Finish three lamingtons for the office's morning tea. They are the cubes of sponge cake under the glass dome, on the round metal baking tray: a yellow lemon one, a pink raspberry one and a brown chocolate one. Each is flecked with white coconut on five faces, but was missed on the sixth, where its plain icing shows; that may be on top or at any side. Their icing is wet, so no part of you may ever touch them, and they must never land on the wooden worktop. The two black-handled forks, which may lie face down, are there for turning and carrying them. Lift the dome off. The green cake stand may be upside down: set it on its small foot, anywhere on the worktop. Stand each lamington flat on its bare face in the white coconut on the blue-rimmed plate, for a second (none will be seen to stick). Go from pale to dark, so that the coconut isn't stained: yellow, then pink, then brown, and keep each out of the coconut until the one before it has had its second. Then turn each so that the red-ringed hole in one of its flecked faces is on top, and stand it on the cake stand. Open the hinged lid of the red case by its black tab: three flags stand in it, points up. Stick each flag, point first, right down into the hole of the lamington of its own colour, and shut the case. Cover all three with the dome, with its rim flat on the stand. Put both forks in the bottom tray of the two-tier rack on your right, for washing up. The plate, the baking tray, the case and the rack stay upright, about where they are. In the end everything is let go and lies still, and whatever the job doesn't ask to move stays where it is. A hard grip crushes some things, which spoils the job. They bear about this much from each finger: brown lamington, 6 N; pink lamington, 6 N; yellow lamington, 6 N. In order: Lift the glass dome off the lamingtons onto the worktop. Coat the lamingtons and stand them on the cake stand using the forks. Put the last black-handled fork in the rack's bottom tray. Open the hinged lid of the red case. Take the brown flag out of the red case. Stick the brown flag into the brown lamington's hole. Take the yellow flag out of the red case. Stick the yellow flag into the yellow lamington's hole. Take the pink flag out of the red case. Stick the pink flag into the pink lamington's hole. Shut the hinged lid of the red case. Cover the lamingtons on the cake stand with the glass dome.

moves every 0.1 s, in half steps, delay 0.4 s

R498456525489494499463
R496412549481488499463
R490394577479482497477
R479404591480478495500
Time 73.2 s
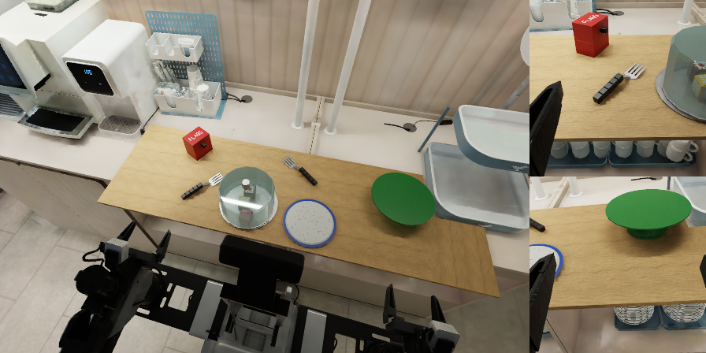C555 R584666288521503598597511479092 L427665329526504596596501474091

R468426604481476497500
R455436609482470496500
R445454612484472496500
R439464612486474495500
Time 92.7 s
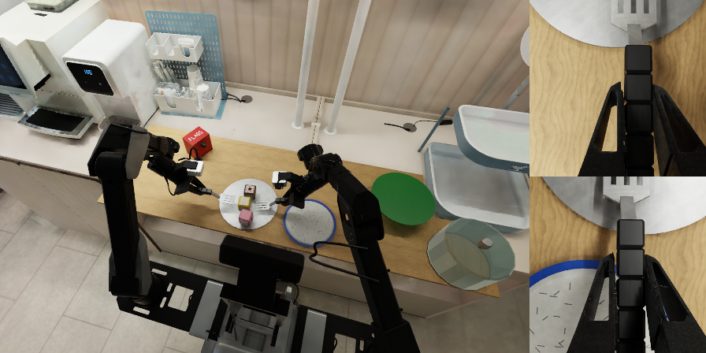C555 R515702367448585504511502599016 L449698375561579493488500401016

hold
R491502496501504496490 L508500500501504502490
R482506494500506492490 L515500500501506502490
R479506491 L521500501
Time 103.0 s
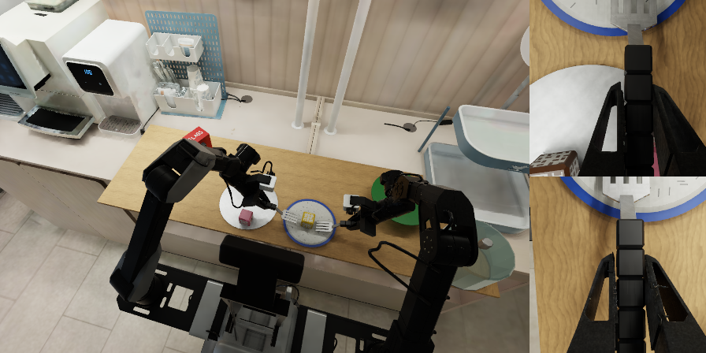C555 R566700345453588510523502597016 L504697361558580484474500404016

R494502500 L521494492
L519490493
L519488495
L521486494
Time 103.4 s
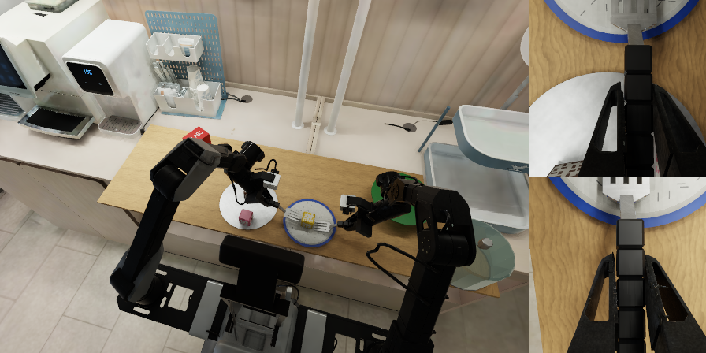C555 R564702345454588511527502596016 L506698363557580482471500404016

L523488494
L523488492
L523494492
L523496492
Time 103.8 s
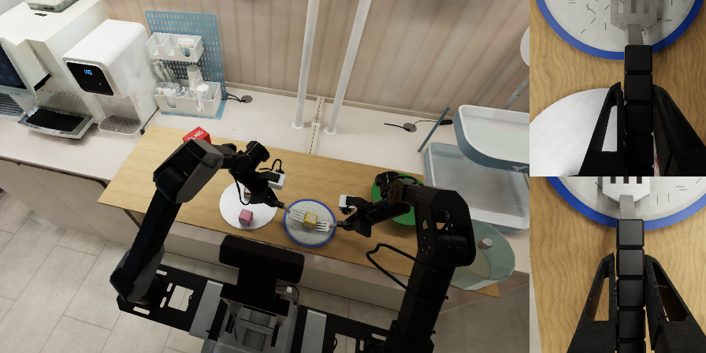C555 R564702345454588512527501596016 L510696362558580482470500405016

L523498494
L523498494
L510494497
L498492501
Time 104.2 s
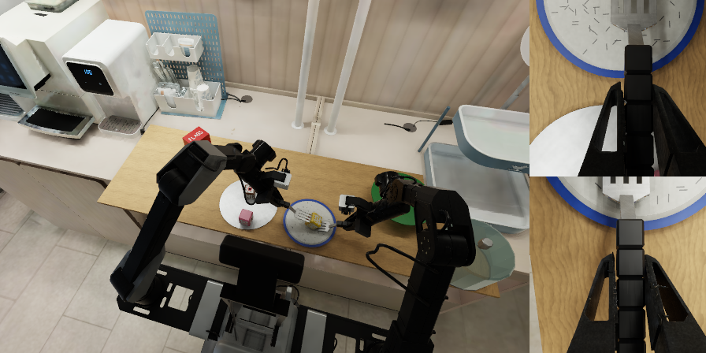C555 R564702345454588512527501596016 L514694360558580482470500405016

L468496511
L445498519
L449520518
L467544509
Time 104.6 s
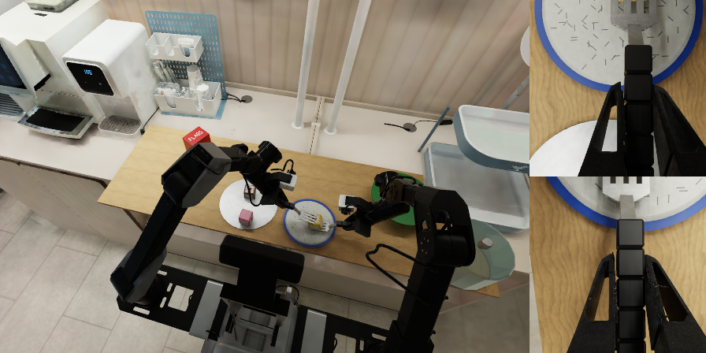C555 R563702345454588512527501596016 L517693359557580481470499405016

L495546497
L512538491
L524518489
L528506488
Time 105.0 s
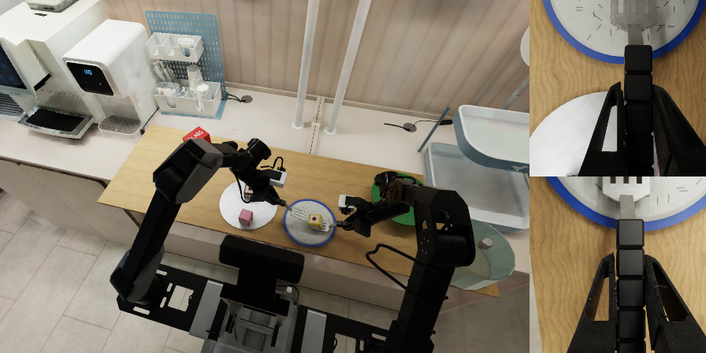C555 R563702345454588512527501596016 L510695363558580483470501404016

L528500490
L528498495
R504508499505500511490 L519498495
R508518498508500523490 L512498497
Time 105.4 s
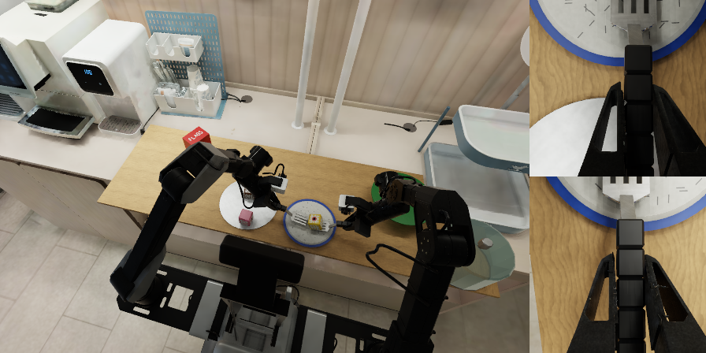C555 R563702345454588512527501596016 L512701361557580482470499405016

R514522498508500529490 L508496498
R517522502508502529490 L506494500
R515512502509502527490 L504488501
R513506503509502525490 L502482501
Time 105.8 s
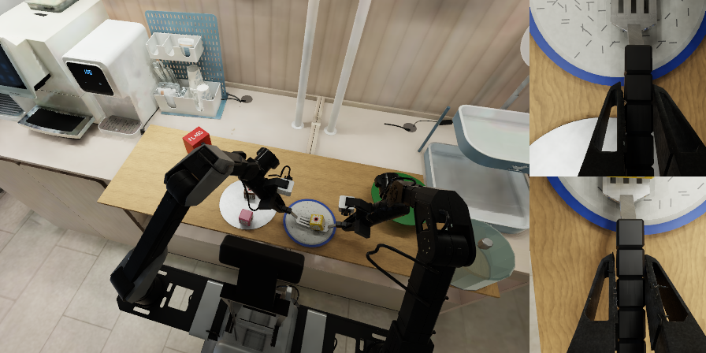C555 R563703345450586513526501597016 L516701359557580482470499405016

R509492504508502521490 L493472504
R508482506507502517490 L483462507
R505476505506502513490 L478460510
R506476507507502511490 L476464513
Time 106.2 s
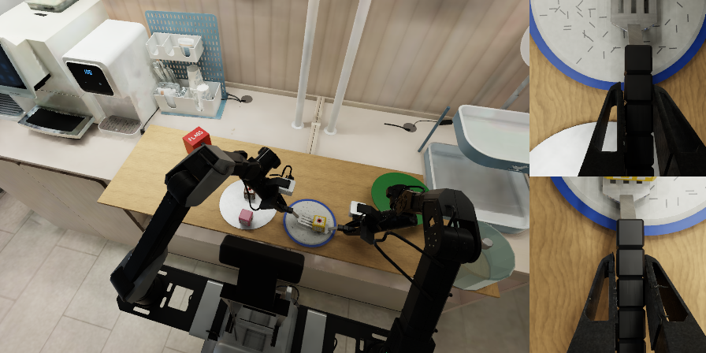C555 R564706344436575515525502597016 L517700359557580482470500405016

R506480507506502509490 L482474509
R506482509506502507490 L487480506
R506486509505502505490 L493486504
R506490509 L497492503
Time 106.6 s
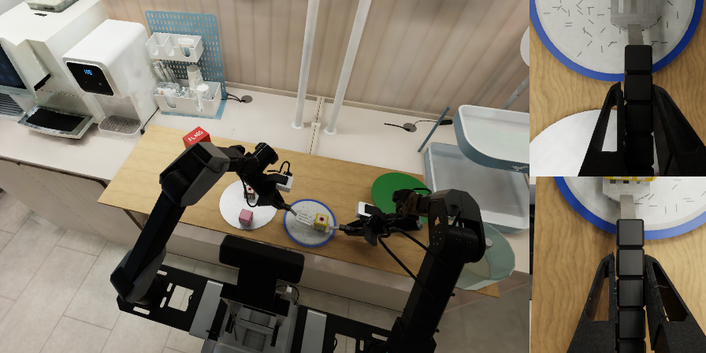C555 R565705343427566517525503597016 L514695359556580481470499405016

R506492507 L499494502
R504492507 L501494502
R504492507 L501494502
R503494505 L501494502
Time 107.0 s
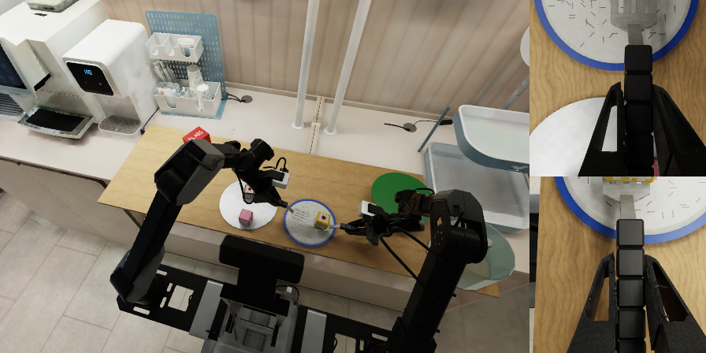C555 R565703343425564518526503597016 L512692360557580482470499405016

R503496503 L499496502
hold
hold
hold
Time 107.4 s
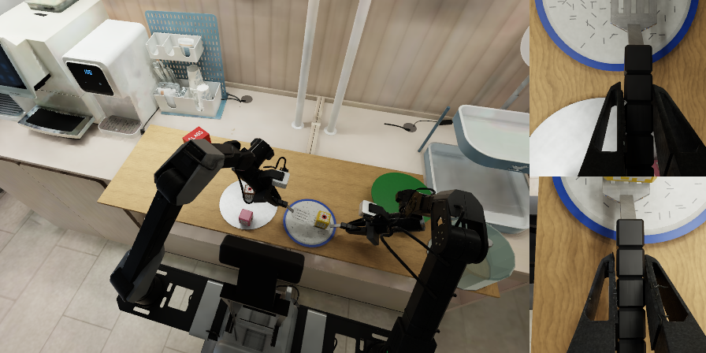C555 R565702344425563519526502596016 L512692360557580482470500405016

hold
R509496502500504500490
R518492504499510498490
R530486504499518498490
R536484503499524498490
R548482502498532499490 L473496499499496498490
